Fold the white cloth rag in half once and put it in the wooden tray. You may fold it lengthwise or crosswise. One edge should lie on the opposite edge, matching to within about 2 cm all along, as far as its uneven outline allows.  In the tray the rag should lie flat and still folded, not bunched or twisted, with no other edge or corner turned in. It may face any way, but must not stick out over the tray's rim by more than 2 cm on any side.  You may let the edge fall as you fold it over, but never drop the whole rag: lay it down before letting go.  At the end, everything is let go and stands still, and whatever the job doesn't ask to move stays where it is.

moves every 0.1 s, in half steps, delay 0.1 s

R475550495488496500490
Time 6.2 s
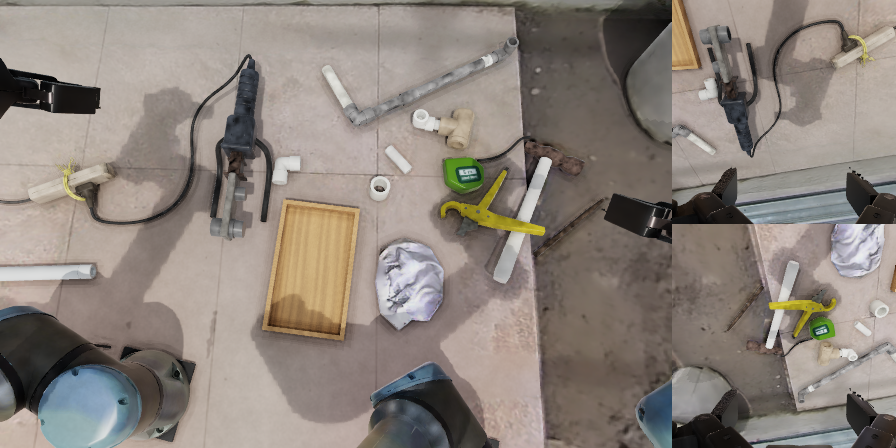C576 R585622285507588547403496522087 L419623322508589546402498521087

R449600488478494502490
R430640483468492502481
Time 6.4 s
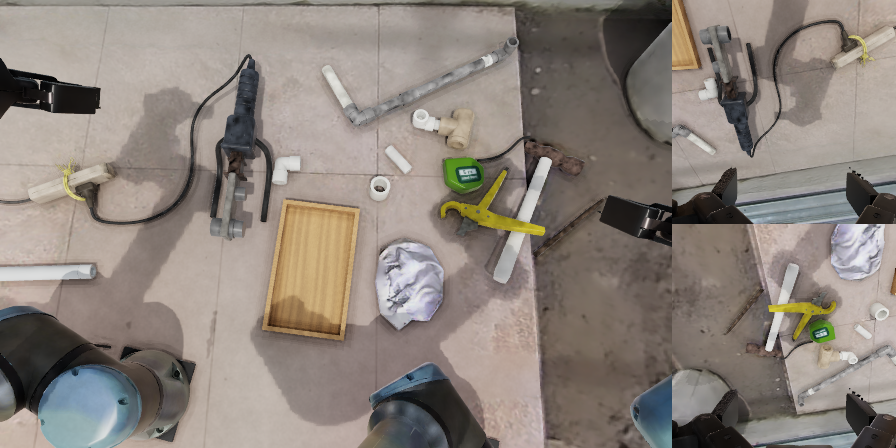C576 R581630284506591542402497520077 L419623322508589546402498521087

R431640483470492502490
R430638485468490502481
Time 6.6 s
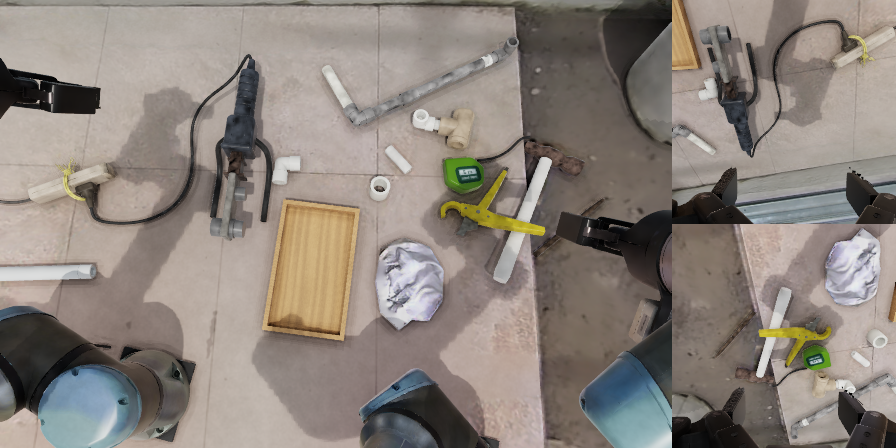C576 R575642283505594533402499518067 L419623322508589546402498521087

R430640483470490504490
R430638483468492504481
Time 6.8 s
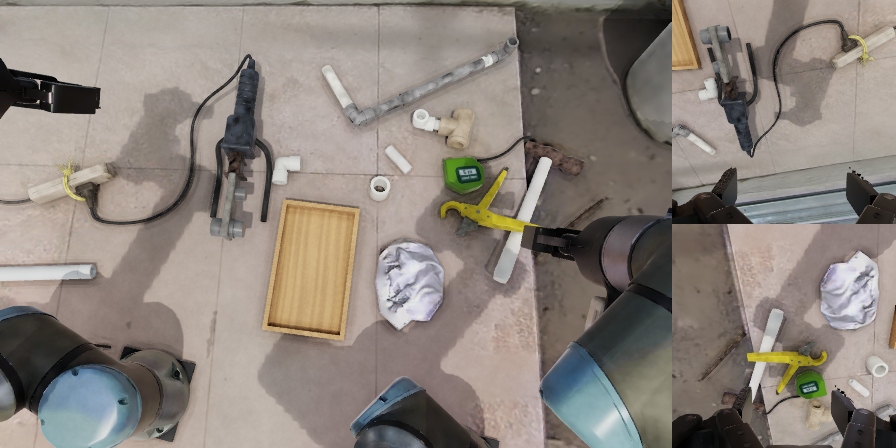C576 R568655281503597523401499515057 L419623322508589546402498521087

R431640483470492502490
R432638485468492502481
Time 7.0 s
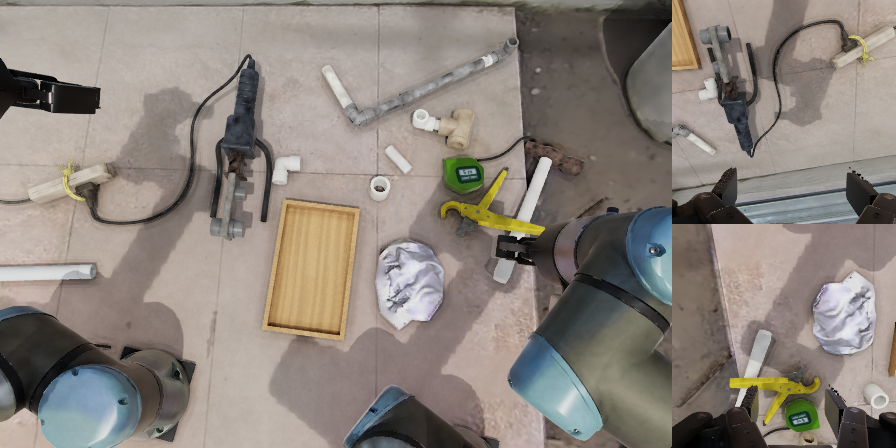C576 R564664280502599516401499514052 L419623322508589546402498521087

R431640483468490502490
R440618485480494502491
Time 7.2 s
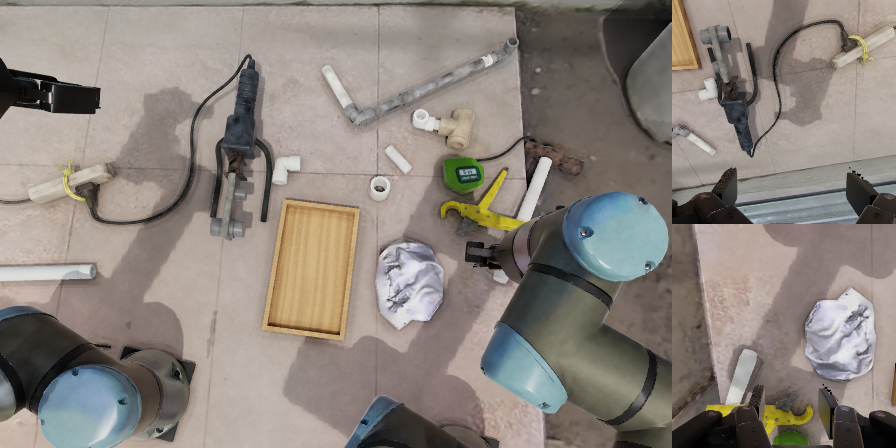C576 R557677278501600507401500511042 L419623322508589546402498521087

R449598488490496500500
R473552495
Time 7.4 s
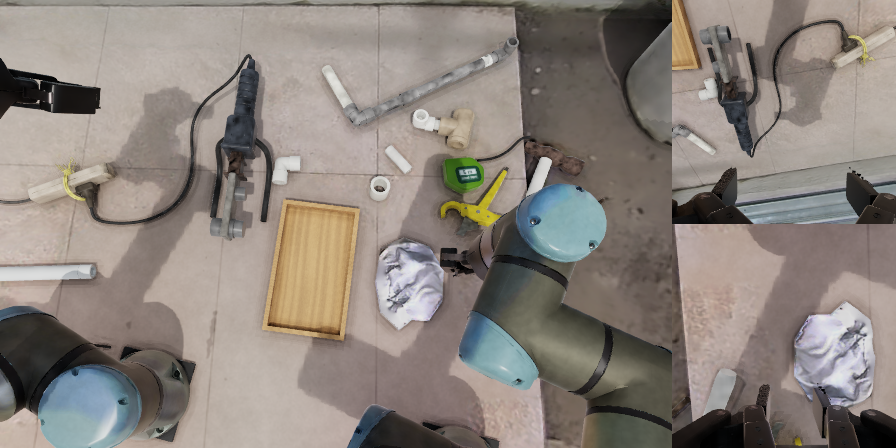C576 R551689277500600500400500509038 L419623322508589546402498521087

R487524498
hold
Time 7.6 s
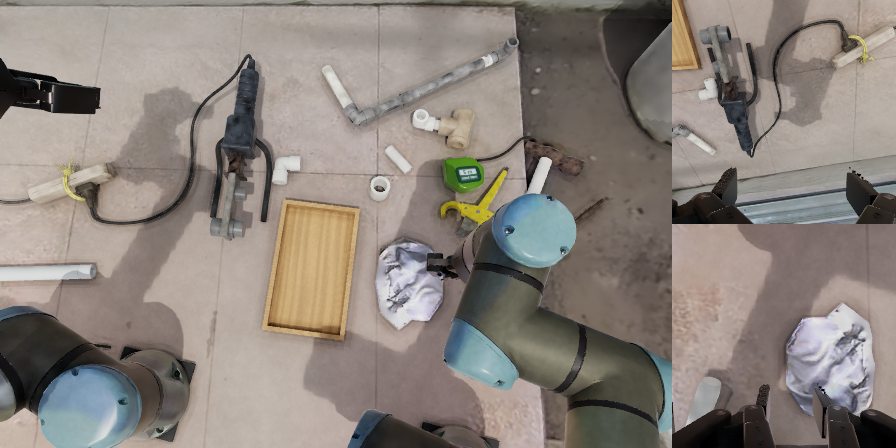C576 R549692276500600499400500509038 L419623322508589546402498521087

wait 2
R500542498
R497584496500498500500
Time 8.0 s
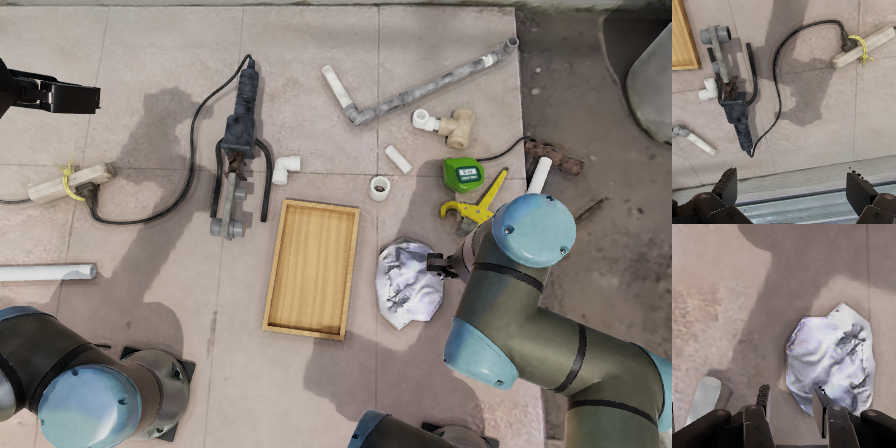C576 R550693277500600500400500509038 L419623322508589546402498521087

R497614493
R497606494
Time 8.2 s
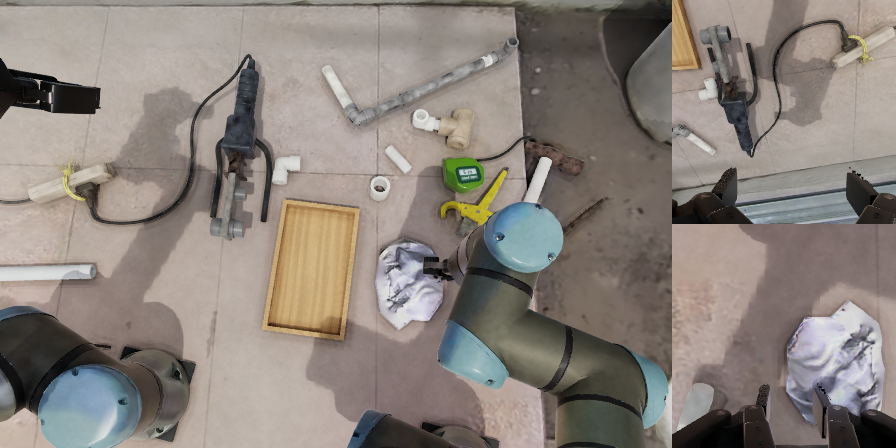C576 R549704276500600500400500508038 L419623322508589546402498521087

R497582496
R498562498
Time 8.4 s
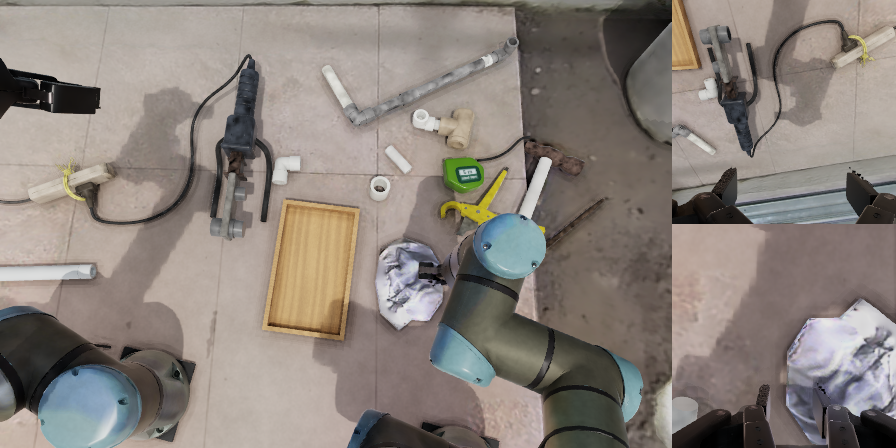C576 R549710276500600500400500508038 L419623322508589546402498521087

R498538500
R500530498
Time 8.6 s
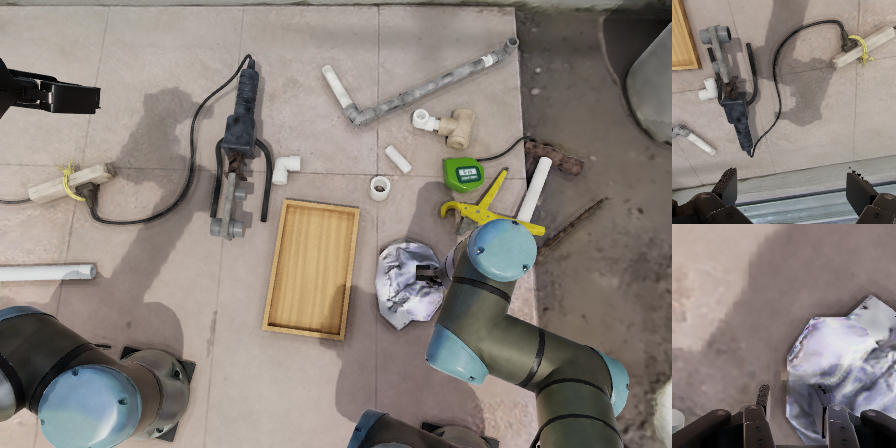C576 R549716276500600500400500508038 L419623322508589546402498521087

R500516500
R500508498
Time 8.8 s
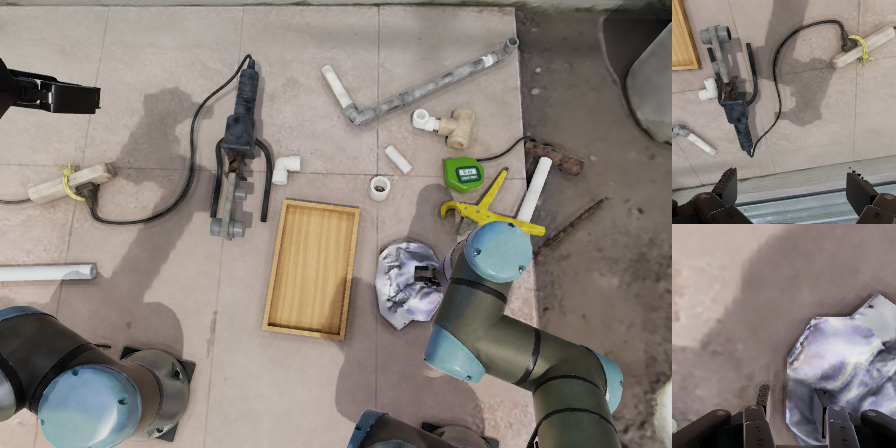C576 R549718276500600500400500508038 L419623322508589546402498521087

hold
hold
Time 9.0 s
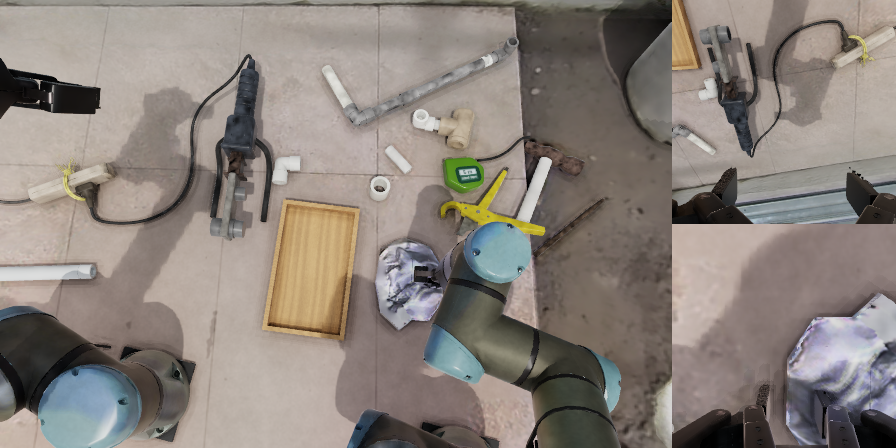C576 R549718276500600499400500508038 L419623322508589546402498521087

hold
R500500500500498500462
R500498500500498500462
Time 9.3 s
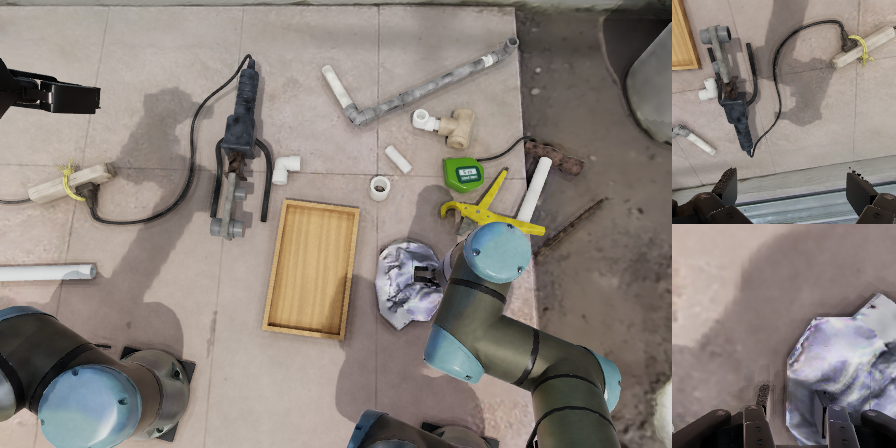C576 R549718276500600499400500508037 L419623322508589546402498521087

R500498500500498500463
R500498500500500500479
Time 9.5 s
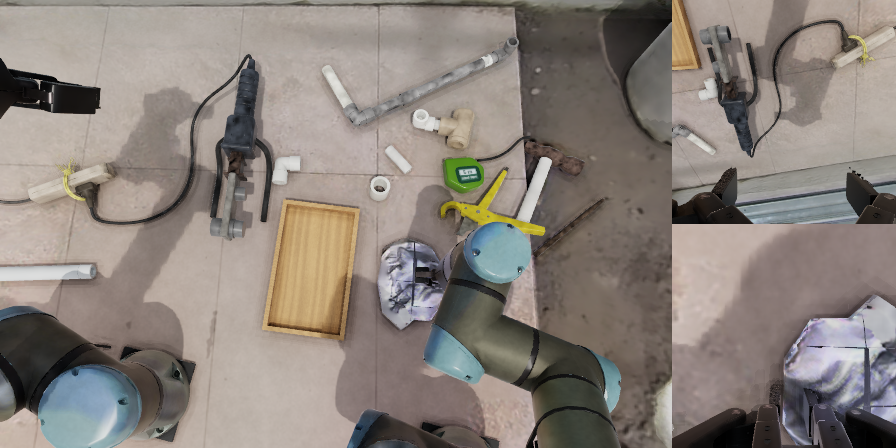C576 R549718276500600499400500507009 L419623322508589546402498521087

R500500500502500500491
R500500500502500500491
